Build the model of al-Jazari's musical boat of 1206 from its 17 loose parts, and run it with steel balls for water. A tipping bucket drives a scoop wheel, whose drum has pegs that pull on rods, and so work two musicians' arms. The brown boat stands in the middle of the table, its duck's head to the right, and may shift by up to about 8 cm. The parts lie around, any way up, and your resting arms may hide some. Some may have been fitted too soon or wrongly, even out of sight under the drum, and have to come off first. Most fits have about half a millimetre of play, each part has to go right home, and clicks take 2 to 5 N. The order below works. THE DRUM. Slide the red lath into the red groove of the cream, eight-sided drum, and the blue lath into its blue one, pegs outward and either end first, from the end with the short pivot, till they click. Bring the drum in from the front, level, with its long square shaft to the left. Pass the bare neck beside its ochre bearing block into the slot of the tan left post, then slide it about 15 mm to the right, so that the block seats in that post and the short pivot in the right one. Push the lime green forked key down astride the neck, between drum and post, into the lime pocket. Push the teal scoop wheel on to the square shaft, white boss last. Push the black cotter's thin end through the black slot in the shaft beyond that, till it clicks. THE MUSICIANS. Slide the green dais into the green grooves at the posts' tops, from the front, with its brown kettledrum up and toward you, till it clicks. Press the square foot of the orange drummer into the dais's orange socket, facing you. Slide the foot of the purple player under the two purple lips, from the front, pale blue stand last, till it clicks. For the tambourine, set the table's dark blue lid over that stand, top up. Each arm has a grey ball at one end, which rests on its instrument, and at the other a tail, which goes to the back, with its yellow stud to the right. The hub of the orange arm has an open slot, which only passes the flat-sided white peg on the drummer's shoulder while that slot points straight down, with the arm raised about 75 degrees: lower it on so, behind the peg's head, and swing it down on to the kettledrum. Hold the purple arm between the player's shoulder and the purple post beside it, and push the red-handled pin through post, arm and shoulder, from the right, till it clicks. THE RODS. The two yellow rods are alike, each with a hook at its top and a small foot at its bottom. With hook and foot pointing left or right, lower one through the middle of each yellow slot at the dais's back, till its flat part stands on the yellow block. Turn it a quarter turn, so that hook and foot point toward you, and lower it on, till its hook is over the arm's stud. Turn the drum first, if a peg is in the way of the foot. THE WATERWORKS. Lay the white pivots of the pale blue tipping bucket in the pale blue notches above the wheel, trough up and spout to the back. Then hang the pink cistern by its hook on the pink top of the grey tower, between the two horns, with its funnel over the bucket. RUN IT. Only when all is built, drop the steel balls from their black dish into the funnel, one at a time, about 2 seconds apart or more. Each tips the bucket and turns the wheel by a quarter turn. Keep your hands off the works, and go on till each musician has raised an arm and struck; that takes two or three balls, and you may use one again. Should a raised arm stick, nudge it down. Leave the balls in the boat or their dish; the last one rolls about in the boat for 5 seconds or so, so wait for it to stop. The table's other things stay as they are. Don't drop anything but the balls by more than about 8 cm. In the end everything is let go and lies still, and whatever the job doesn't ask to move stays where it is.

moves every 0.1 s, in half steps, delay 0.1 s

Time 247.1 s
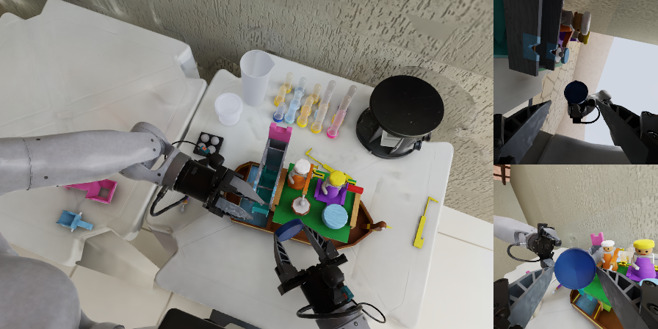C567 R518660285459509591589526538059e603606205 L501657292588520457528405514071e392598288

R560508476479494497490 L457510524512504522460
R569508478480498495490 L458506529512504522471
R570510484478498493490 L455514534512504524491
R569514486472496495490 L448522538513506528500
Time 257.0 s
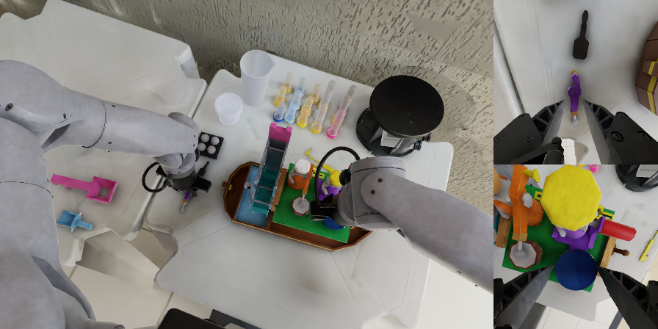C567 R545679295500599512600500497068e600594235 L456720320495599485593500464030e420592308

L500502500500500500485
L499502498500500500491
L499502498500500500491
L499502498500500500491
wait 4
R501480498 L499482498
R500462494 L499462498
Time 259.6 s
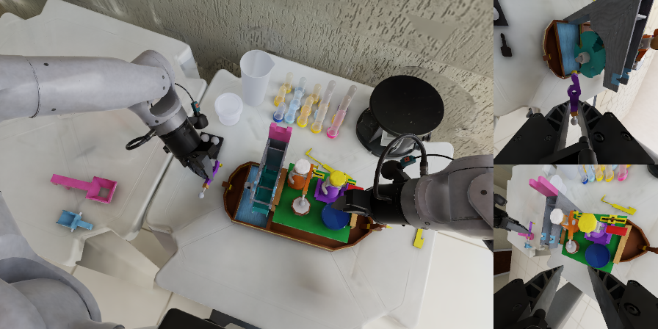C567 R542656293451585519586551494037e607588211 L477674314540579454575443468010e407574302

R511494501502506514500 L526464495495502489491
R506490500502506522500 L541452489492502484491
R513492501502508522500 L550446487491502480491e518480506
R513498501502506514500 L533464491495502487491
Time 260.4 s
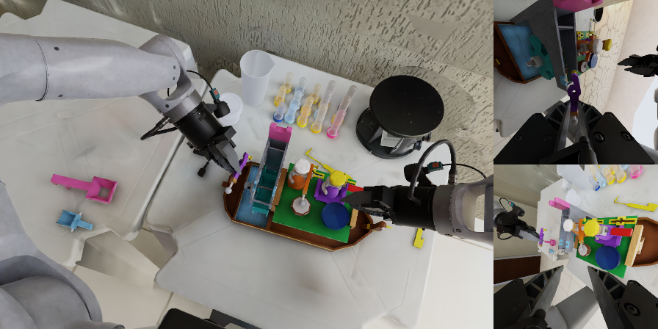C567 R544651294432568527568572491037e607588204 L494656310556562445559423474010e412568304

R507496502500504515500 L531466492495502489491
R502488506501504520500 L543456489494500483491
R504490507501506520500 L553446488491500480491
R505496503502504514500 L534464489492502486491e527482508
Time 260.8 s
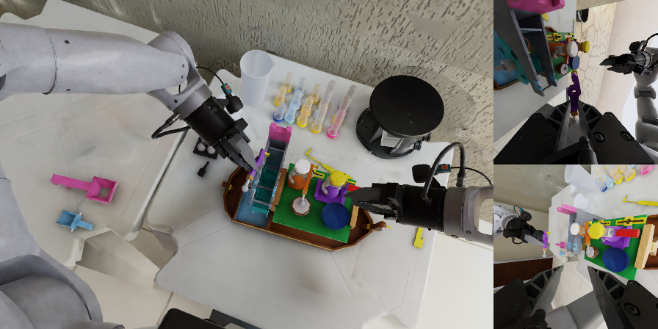C567 R544648295424558530557581489037e607589202 L502647308563552442550416478010e416565305

R503494505500504515500 L532466490494500485491e531478507
R498486509501506520500 L539458490494500483491
R494482510502506524500 L546446488491500480491
R497492505500502515500e501494510 L535462491495500487491
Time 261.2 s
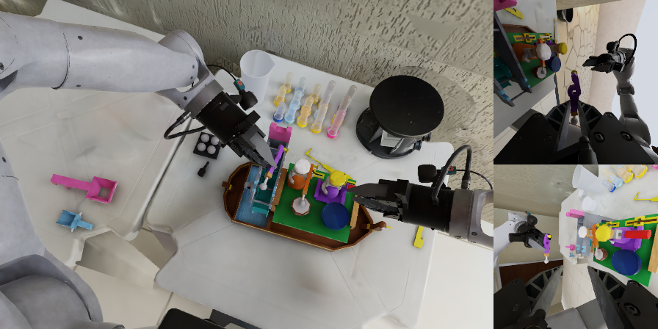C567 R544645297418546533545589489037e607589202 L510638306569540440538409484010e420563307

R496492507500502515500e502494514 L533462491494500485491e521486503
R491480515503502520500 L540450488493500479491e526486504
R489478513502504524500 L542446487493500479491
R491490506500502515500 L529464491495500487491
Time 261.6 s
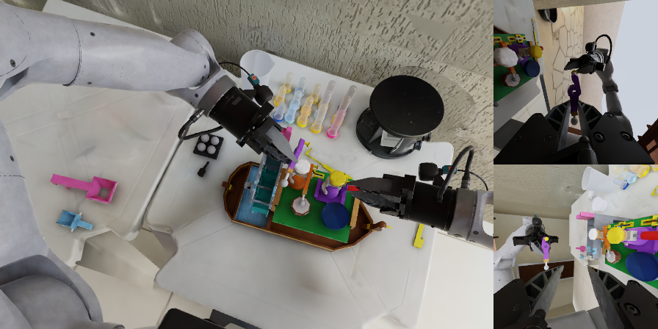C567 R543642298414536535534593489037e607589204 L517630304573529438528405488010e424562307

R486486510499502521500 L513486495
R477468516501504535500
R472468518500504539500 Le521482501
R471474516499502535500 Le525478500
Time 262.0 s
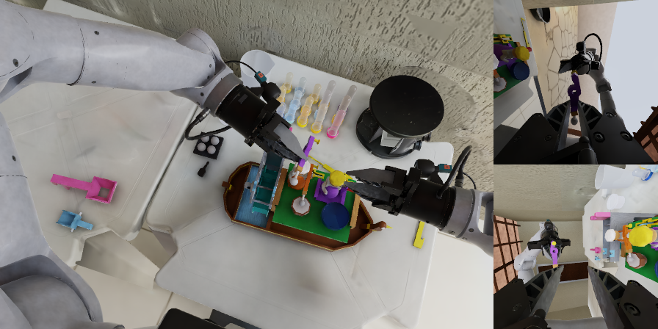C567 R539635302409515539512599490037e607591207 L521625303575523438522403490010e425562308

R480488509497500521500
R482492509499500519500
R482488509500500523500
R481492507499500521500 Le525480500
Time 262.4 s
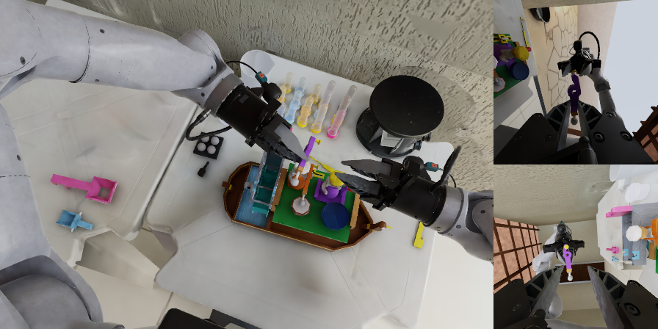C567 R535630304408498540494599490037e606594210 L521626303575523438522403490010e427560308

R485494506498500517500e497504521 Le529478499
R487494505500500515500e497502521
R487496505499500513500
R489496505499500513500
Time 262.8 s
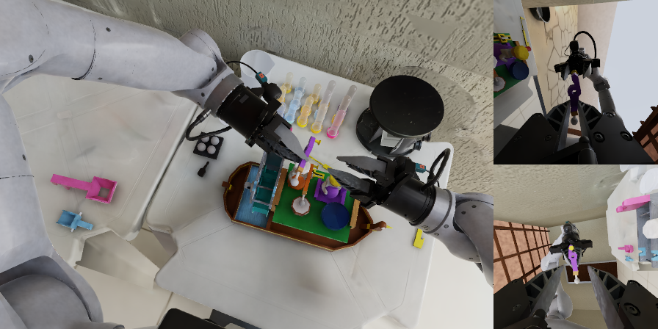C567 R533628305409487540481598490037e605596214 L521626303575523438522403490010e430557307

R489500505499500513500 Le522484498
R489500505500500515500 Le526482497
R490500503499500513500
R494502502500498506500
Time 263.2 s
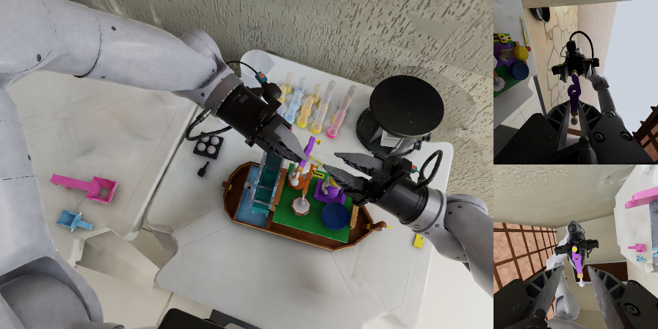C567 R531627306411479541473596490037e605598216 L521626303575523438522403490010e433556307

hold
hold
hold
hold
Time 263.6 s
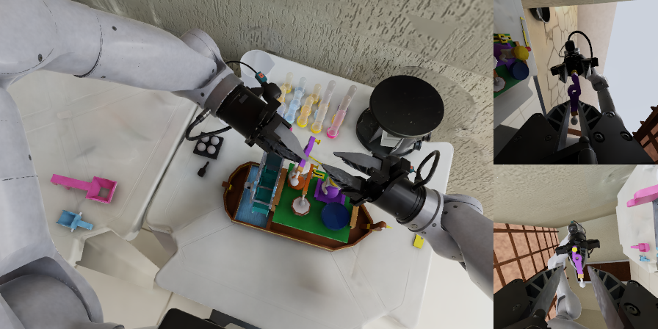C567 R531627306412477540470595490037e604599217 L521626303575523438522403490010e433556307

hold
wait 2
R484496508
R472492513501502502500
R468490512
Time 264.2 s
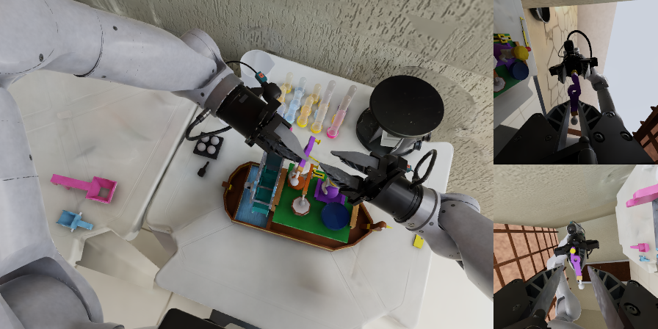C567 R529627308412477541470595490037e604599218 L521626303575523438522403490010e433555307

R481494505
R485494504
R484492508
R481492507
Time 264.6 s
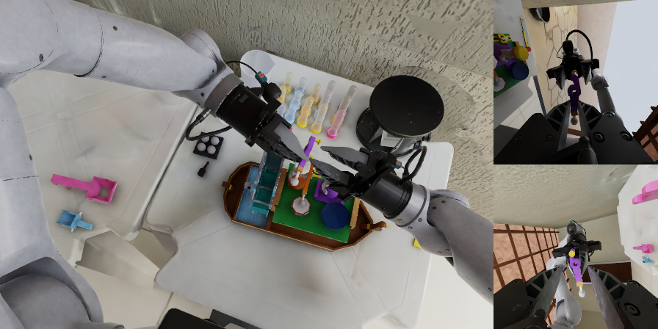C567 R526626309412476541470595490037e604600220 L521626303575523438522403490010e433555307

R488494503
R492496502
R491496504
R489494505
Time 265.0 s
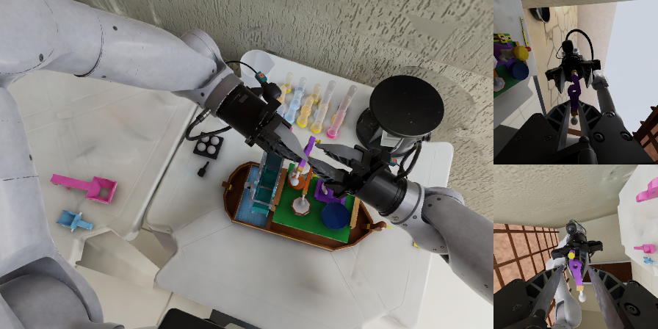C567 R523626310412476541470595490037e603600221 L521626303575523438522403490010e433555307

R489494505e501490512
R489494505e501488512
R490494503
R496496501500500500463
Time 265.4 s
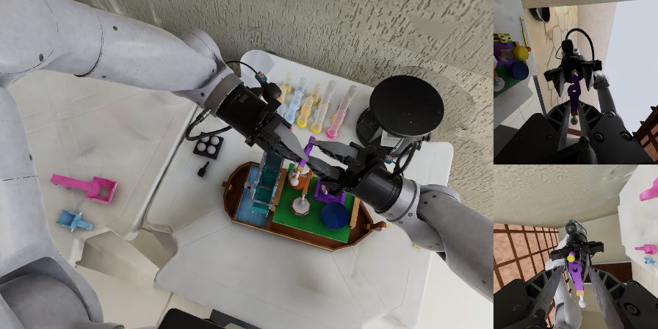C567 R521625311412476541469595490037e603599223 L521626303575523438522403490010e433555307

R498500501500502500463
R498500501500500500478
R499498498498500501483
R499498498498500501483
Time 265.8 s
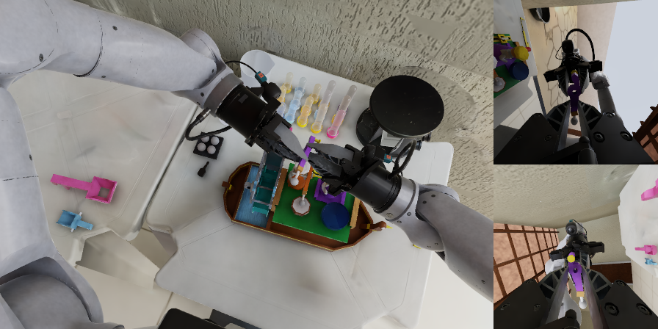C567 R521625311412476541470595490018e603599224 L521625303575523438522403490010e433555307

R500498500500500500483
hold
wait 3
L500500500500500500518
L500502500500500500518
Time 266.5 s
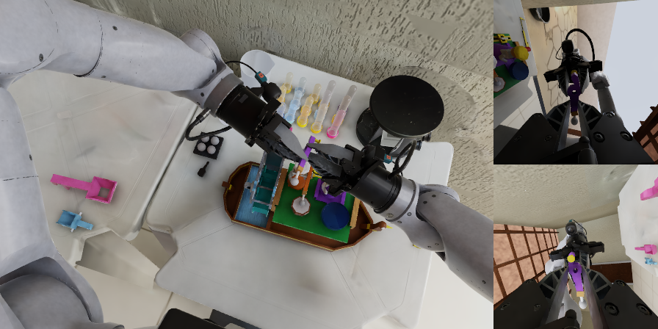C567 R521625311412476541470595490018e603599223 L521625303575523438522403490012e433555307

L485496512500500500513
L471492524
L463488534
L464488536
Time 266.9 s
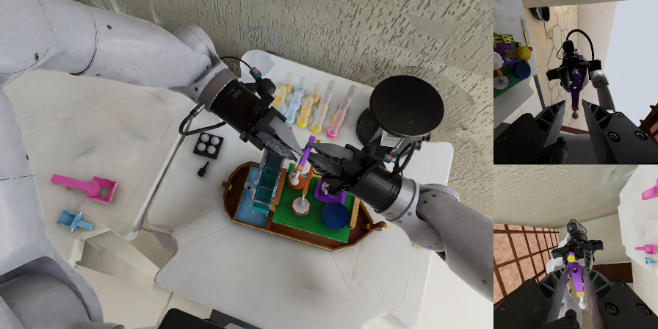C567 R521624311412476541470595490018e603599223 L517625306574523437522403490026e431556307

R527510508498508492490 L472492528508502500500
R554520517494514485490 L480496518516506498500
R563520519495516487490 L487494512515506496500
R563526511496514486490 L489494505517508495500
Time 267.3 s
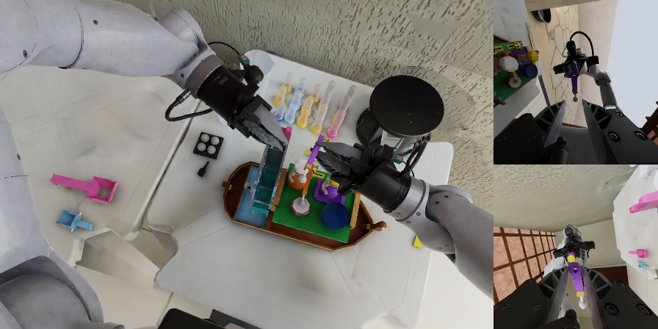C567 R527627313413482546475596489018e604597220 L512624310572527437521404483026e429555306

R565536504495514483490 L489494499521512494500
R565538502495514483490 L491494496521512494500
R553540482496514485490 L492494492521512494500
R546546463496512485490 L489496488521514494500
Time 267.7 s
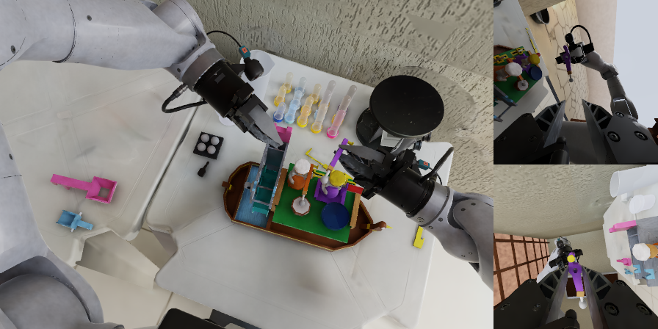C567 R538633313416493554484598489018e605595215 L509624309568535435516407467026e428553305

R538544457495510487490 L491496488519514495500
R524536450493512489490 L490496486519514495500
R511534437491512490490 L490496484523514494500e475494490
R506530434491510490490 L490496484521514494500e472498489
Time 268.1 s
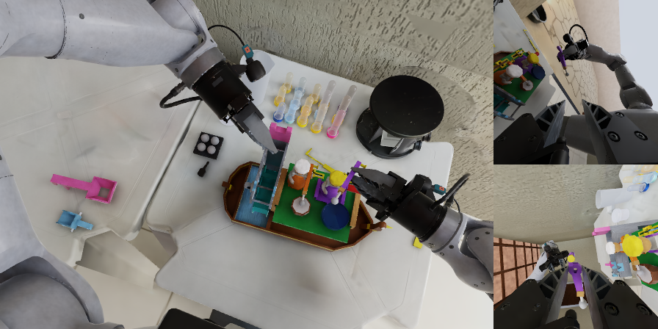C567 R543641304420502560493599487018e606592205 L507624307562543434509413451026e426550303

R501516434486506495490 L491492480520516491500
R492502430481504499490 L490494476525520492500
R495496450486504502490 L494494483517514494500
R501496479494504502490 L493494481519516493500
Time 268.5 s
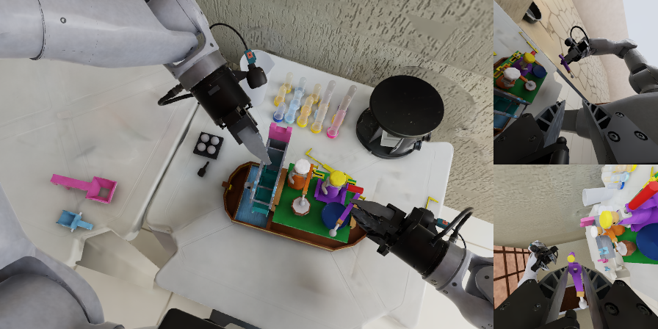C567 R542643291422511562496597477018e605588193 L505624303556551435498422437026e422548301

R503502495 L489498474525522492500
L491492467527524491500
L491492467527524491500e475490482
L493490467526526489500e475492484
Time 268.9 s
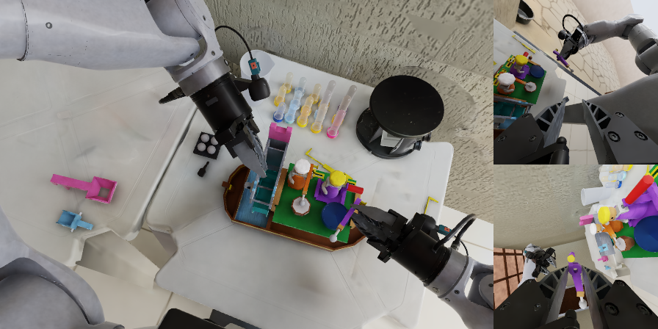C567 R542643290423512562495597476018e605587190 L503624297549560437484435426026e420545298

L496490468526526487500
L498492469526528489500
L501492471526528489500
L503492470526528489500
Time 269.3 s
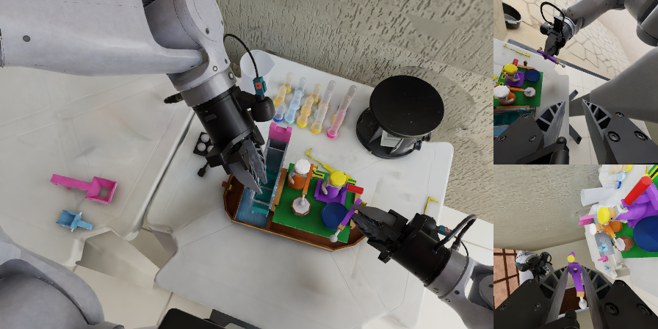C567 R542643290423512563495597476018e605587190 L502623291541569440464452420026e417542295

L503492470525528492500
L506494474525530492500
L508494475524530490500
L510494477522530490500
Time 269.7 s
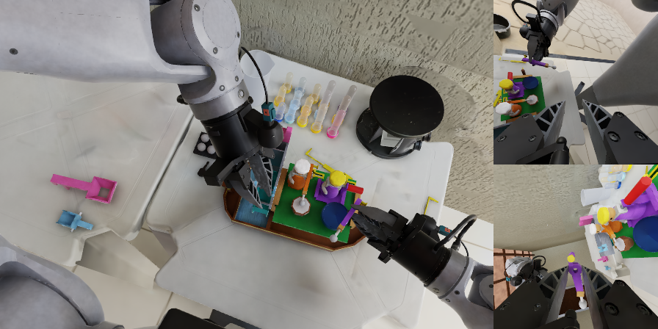C567 R542643290423512563495597476018e605587190 L503622286535577446444470422026e417539292

L511496479523530492500
L513498480523530492500e510492497
L516498481523530492500e510494499
L520498482522532490500
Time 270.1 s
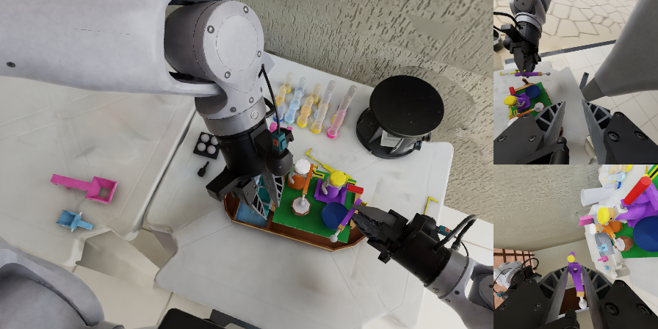C567 R542643290423512563495597475018e605587190 L505621282529583453427487433026e420536291

L520500482522532490500
L521502486521530493500
L524502488521532494500
L526504489523532492500
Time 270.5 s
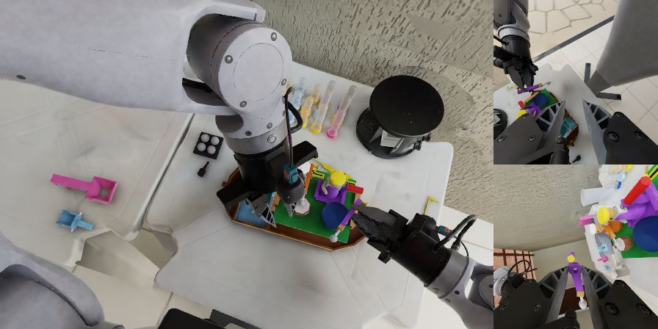C567 R542643290423512563495597475018e605587190 L510621280524589461413502450026e424534291

L527506491523532492500
L527506493521532494500
L530508494521532494500
L532510498521532493500
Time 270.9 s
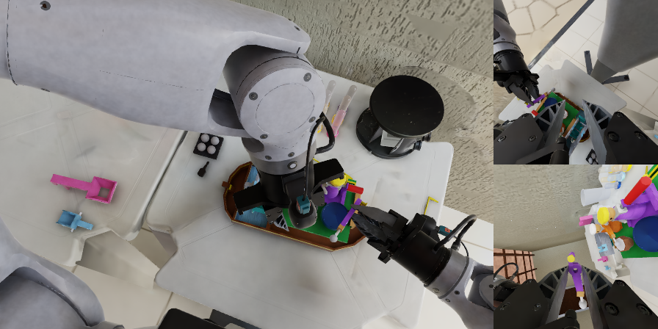C567 R542643290423512563495597475018e605587190 L515622279521593469405512470026e431531290

L532512496521532494500
L532512498521530494500
L532514498521530494500e536500505
L531516500522530496500e536502505
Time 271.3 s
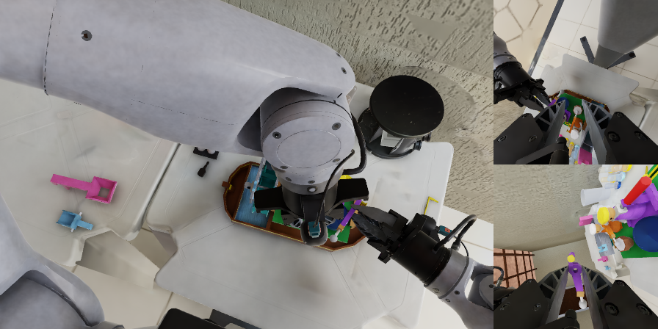C567 R542643290423512563495597475018e605587190 L522625279520596482402520498026e440529289

L532516498522532496500
L531518500522532496500
L530518503522530496500
L525518502522528496500
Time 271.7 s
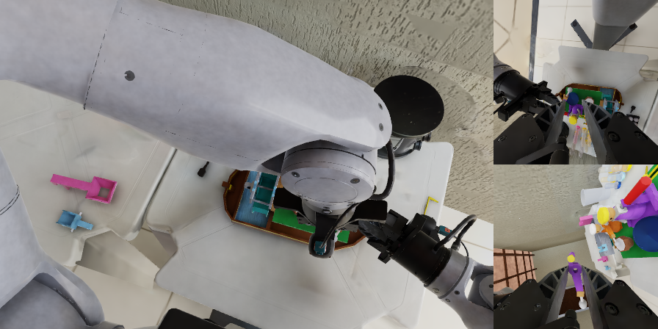C567 R542643290423512563495597475018e605587190 L528628279521598492405522521026e446528289

L521516501520526497500
L512512499514518498500
L510510499514516498500
L509510502514516498500
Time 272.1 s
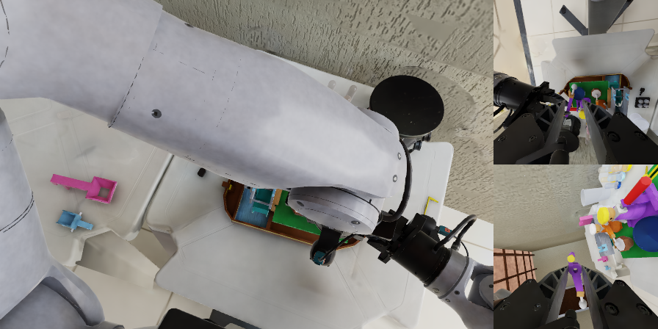C567 R542643290423512563495597475018e605587190 L533631280523597502411520540026e452527287

L506510500512514499500
L507508502512512499500
L505508503515514500500
L505508503516516500500
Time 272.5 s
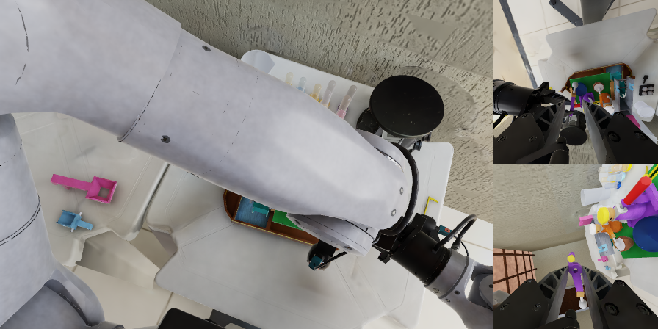C567 R542643290423512563495597475018e605587190 L535633281525596510417516553026e456526285

L504508501516516498500
L502506499510512499500
L500502500504504501500
hold
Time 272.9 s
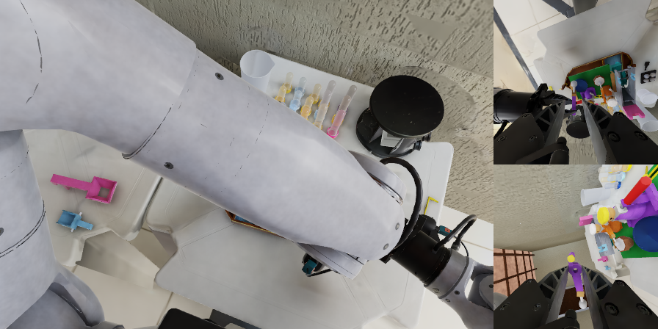C567 R542643290423512563495597475018e605587190 L536634281527595516422512562026e458526284

hold
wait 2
L505516505
L508530506498500501500
L505536505
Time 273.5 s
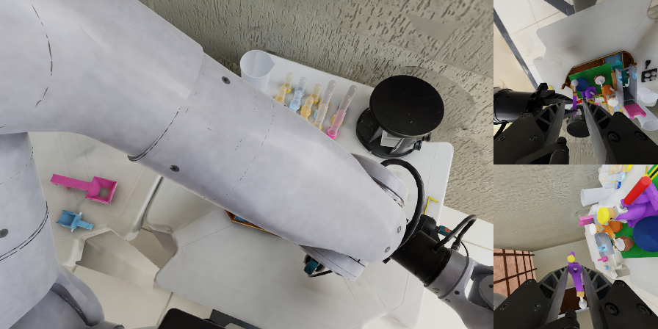C567 R542643290423512563495597475018e605587190 L537636281527595516422512562026e459526284

L503524503
L503520503
L503520505
L503518503
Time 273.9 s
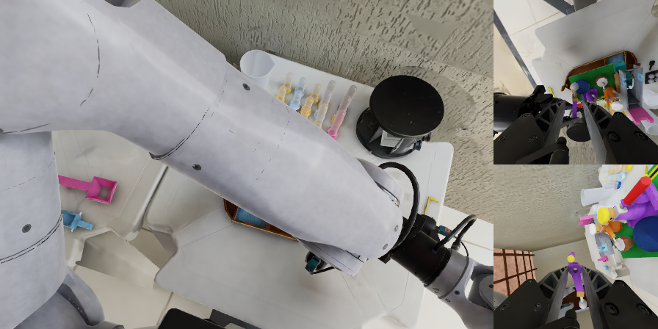C567 R542643290423512563495597475018e605587190 L538640282527595515422512562026e463528285

L501512502
L501510502
L501512502
L502514501
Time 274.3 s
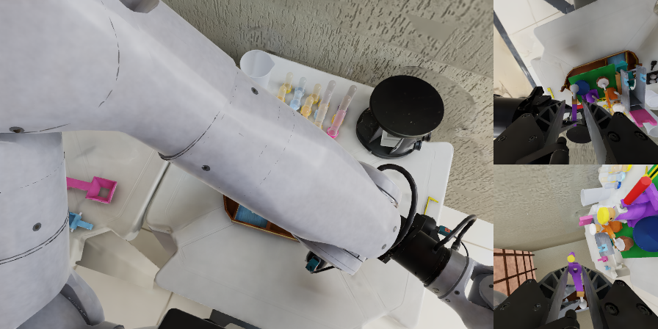C567 R542643290423512563495597475018e605587190 L538643282527595515422512562026e464529286

L503514503
L503512503
L501508502499500498474
L498504501499500498474
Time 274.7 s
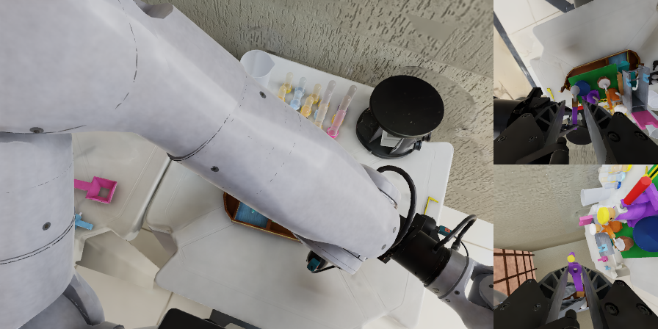C567 R542643290423512563495597475018e605587190 L539644283527595515422512562020e466530286

L496504501498500501487
L499502498498500501493
L499502498498500501493
L498502501500500500493
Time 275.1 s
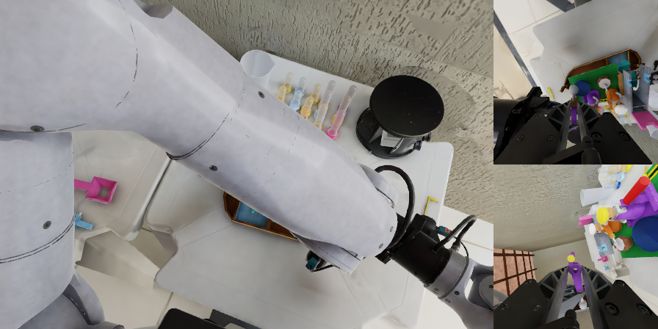C567 R542643289423512563495597475018e605587190 L539645283527595515423512562008e466530286

L500502500
hold
L500500500
hold
R500498500500500500518
R500500500500500500518
R515498488500500500514
R531498475
R542500471
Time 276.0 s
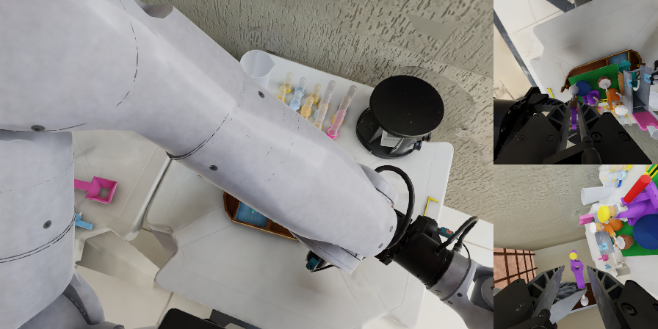C567 R543643288423511562494597476034e605586188 L539645283527595515423512562008e466531287

R544498470
R550512477505504497500 L509514527505490503493
R560526482511508495500 L517526551510478506493
R550534485507508496500 L519528551510478506493
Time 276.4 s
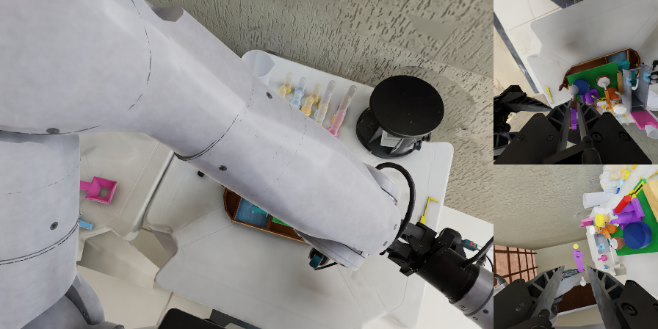C567 R551642283423510563495598478034e603584184 L540646285526595517421511560008e467531286

R536548503507506496500 L518526547507480504493
R530560519508504498500 L519526549509478504493
R525570525508504498500 L519526551511478503493
R512550515 L512518532507486502493
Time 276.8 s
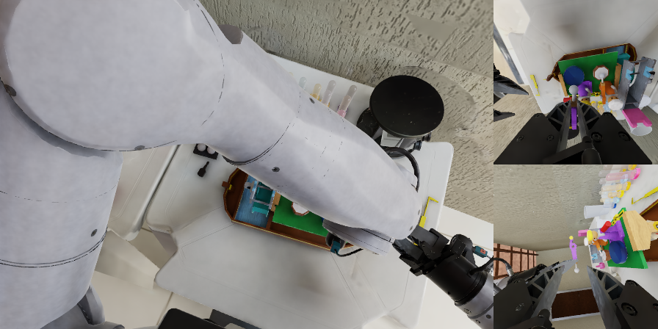C567 R561651285428505569496599488034e605588190 L544652297519594529411504545008e477537286

R503550520503500497500 L508522523506486500493e520530511
R509556533507504496500 L507532521509482502493e526540514
R505562534505504497500 L508538514507482502493
R500548523 L509528510506486500493
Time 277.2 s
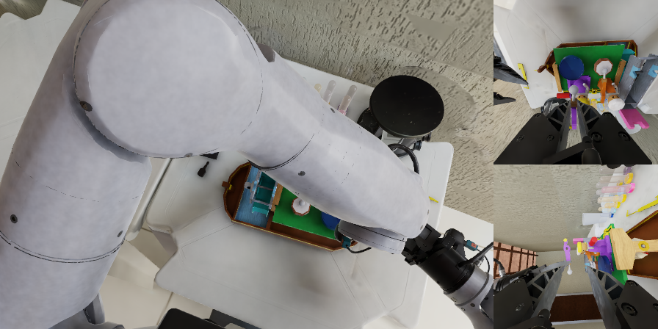C567 R564661291430503571498600493034e606595200 L546657302514592536406501534008e482542288

R493536522504500499500 L503512505502494501493
R490528525505502497500 Le494514516
R486524524503502497500 Le489514521
R490518519504502499500
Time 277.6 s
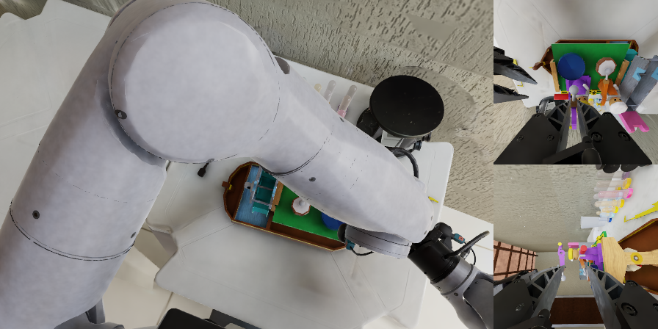C567 R563667296431502573499600497034e605600208 L546659303511592539405499531008e485546289

R493516514
R493514512502502499500
R495510512
R496510507501502498500 Le490514517
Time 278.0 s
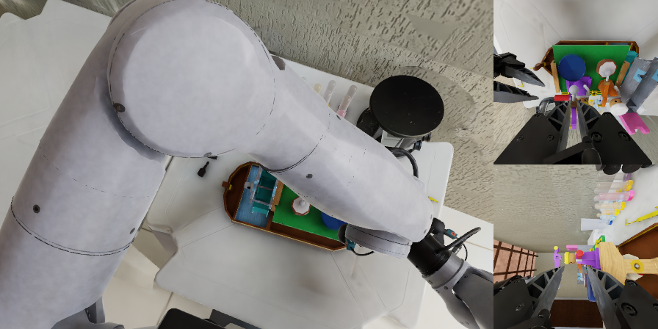C567 R562669299432500574499600499034e604603211 L546660303511592538405499530008e484547290

R498510509 Le489516520
R496510507 L499504496
R496510509502500499500
R497508505
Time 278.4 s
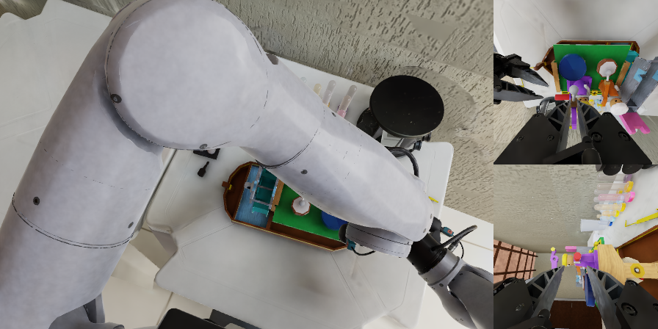C567 R562670300433500574500600500034e603604212 L547659303511592538405499530008e483549292

R498506501e497508495
hold
R501506498
R503506497
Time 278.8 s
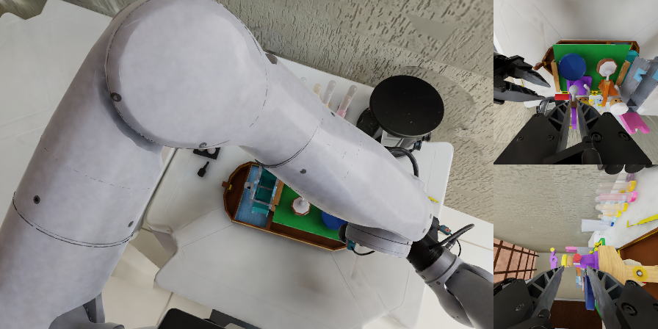C567 R561670301433498574500600502034e603606212 L546659303511592538405499530008e483549292

R503504497
hold
hold
hold
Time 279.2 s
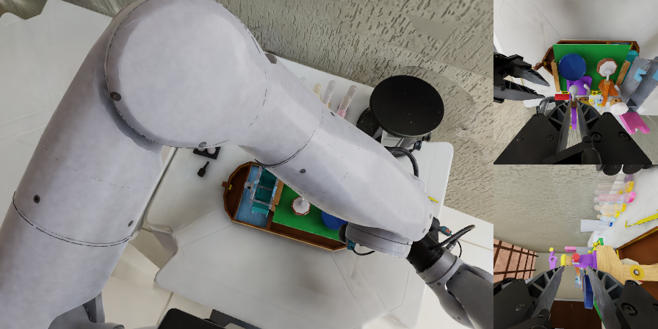C567 R561671301433499574500600501034e603606212 L546659303511592538405499530008e483549292

hold
R487500514
R477500524
R472496528
R480496520
R484496517
